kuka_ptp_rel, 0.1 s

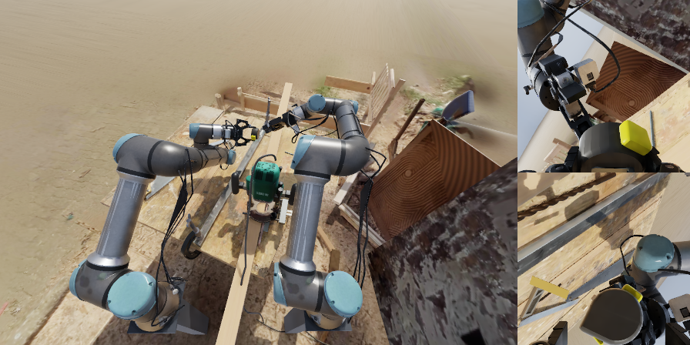R joints 79 -38 47 -57 -32 -82, 757 -92 210, -18 90 -39, -63 20 75, 87. L joints 72 -34 75 -197 -148 -102, 749 -39 194, 20 -96 -22, -56 7 -83, 61. Camera -127 -39 923, 64 -2 -77, -1 -100 2

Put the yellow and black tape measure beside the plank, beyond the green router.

R: PTP_REL {A1 0.37, A2 -0.19, A3 0.89, A4 -1.17, A5 0.24, A6 0.54}
R: GRIP(87.4)
L: GRIP(21.0)
